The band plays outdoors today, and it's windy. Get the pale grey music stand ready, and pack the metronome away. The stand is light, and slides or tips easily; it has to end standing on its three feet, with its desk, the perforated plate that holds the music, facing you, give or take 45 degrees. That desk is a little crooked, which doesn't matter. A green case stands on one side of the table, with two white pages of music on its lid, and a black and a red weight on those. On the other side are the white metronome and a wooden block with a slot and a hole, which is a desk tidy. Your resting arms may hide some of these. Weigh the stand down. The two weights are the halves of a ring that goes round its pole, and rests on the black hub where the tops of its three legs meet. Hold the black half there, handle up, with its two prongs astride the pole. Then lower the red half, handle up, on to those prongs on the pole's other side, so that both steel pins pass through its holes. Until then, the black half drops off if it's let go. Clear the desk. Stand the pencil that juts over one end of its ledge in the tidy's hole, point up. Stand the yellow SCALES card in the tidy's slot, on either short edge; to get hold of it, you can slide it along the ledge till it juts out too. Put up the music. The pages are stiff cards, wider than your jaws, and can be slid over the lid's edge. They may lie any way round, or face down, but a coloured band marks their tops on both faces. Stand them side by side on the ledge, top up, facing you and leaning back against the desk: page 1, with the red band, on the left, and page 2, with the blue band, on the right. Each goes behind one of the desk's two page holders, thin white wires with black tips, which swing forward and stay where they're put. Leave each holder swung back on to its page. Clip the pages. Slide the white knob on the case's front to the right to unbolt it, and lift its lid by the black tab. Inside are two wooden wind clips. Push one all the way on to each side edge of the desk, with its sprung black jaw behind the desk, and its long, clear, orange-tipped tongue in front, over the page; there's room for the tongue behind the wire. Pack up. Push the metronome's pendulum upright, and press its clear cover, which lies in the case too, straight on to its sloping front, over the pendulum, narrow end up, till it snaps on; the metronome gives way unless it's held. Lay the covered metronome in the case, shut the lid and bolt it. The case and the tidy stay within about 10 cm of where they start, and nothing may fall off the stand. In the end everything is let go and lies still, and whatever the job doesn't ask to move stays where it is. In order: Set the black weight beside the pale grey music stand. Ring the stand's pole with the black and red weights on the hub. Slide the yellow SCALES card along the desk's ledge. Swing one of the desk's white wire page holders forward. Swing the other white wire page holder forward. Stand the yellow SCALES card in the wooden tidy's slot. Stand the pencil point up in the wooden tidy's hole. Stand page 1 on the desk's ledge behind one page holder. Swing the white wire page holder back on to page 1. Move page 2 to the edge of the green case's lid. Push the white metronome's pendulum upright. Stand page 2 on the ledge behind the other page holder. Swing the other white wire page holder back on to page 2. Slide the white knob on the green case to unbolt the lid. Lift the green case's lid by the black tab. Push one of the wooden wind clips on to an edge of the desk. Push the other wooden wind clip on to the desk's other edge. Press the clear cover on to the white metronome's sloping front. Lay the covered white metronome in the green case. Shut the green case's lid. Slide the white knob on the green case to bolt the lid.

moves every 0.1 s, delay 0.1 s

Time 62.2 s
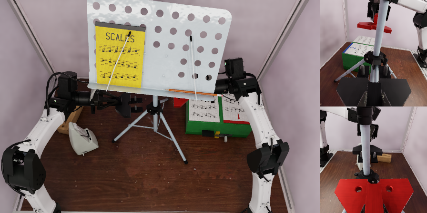C558 R529693387403525500499497600016 L462702383599515507509491401016

R498495489496496503490 L505482496511503497490
R498495490496496503490 L505483496510503498490
R499495490496496503490 L505483496510503498490
R499495490496496503490 L505483496510503498490
R498495489496496503490 L505483496510503498490
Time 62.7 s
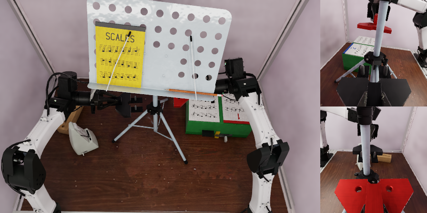C558 R529693387403525500499497600016 L462702383599515507508492401016

R498495489496496503490 L505483496509503498490
R495495489495496503490 L506482495509503497490
R492495488495496503490 L506480495509504497490
R487495487495496502490 L510480495509504496490
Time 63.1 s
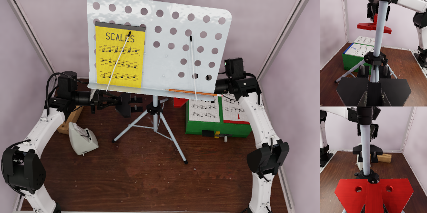C558 R529693387403525500499497600016 L462702383599515507508492401016

R483496486495496502490 L514480495509504496490
R484496487495496502490 L519481495509503496490
R486497489495497501490 L522484495509503497490
R492495491496498501490 L521486497509502497490
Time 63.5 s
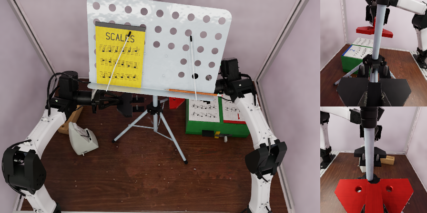C558 R524693385403524497496497600016 L464700382599513506507493400016

R497496493496499501490 L518489499508501498490
R499496494496500501490 L513491502508500498490
R500496494496500501490 L509493503507499499490
R500497493496499500490 L507492504507499499490
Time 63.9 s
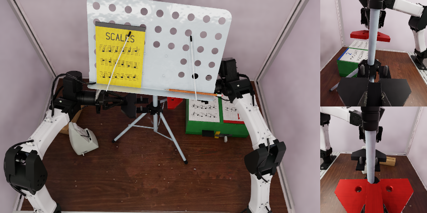C558 R523693385403523496496498600016 L468699381599512503504494400016

R500494492 L506492503507499499490
R501493491 L506491502508499498490
R500493492 L506490502508499498490
R500494492 L506490502508499498490
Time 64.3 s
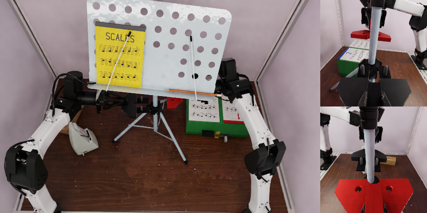C558 R523693385403523496496499600016 L468700381599512503504494400016

R500494492 L506491501507499499490
R500494492 L506492501507499499490
R500495492 L506492501507499499490
R500495492 L506492501507499499490
R500495492 L506492501507499499490
R500495492 L506492500507499499490
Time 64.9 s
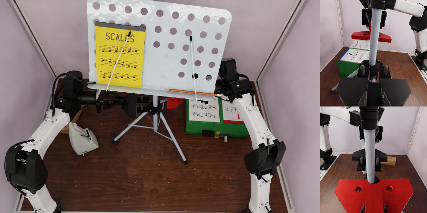C558 R523693385403523496496499600016 L468700382599512504505494400016

R500495492 L505492500507499499490
R500494493 L503493500506500499490
R500494493 L501494500505500499490
R500494495 L501494500505500499490
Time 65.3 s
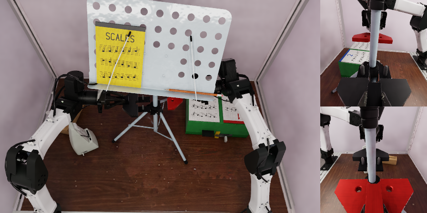C558 R523693385403524496496501600016 L469699382599512504505496400016

R500495496 L501494500505500499490
R500495496 L501494500505500499490
R500495496 L501494500504500499490
R500495497 L501494500504500499490
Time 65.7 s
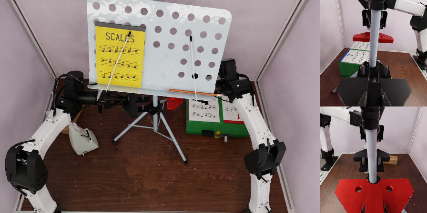C558 R523693384403524496496502600016 L469699382599512504505496400016

R500495497 L501494500504500499490
R500495497 L501494500504500499490
R500495496 L500495500504500499490
R500496497 L501495500503500499490
